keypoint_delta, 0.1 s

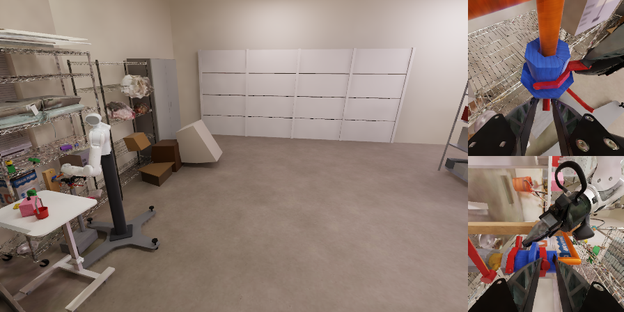R -1612 1067 2231, -47 0 -88, 0 -100 0, 23. L -1621 1114 2165, -37 79 49, 79 0 61, 25. Camera 1026, 0 35 94, 100 0 0

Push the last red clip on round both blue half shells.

R500499501500506500499497500 L501501499503499504496499498
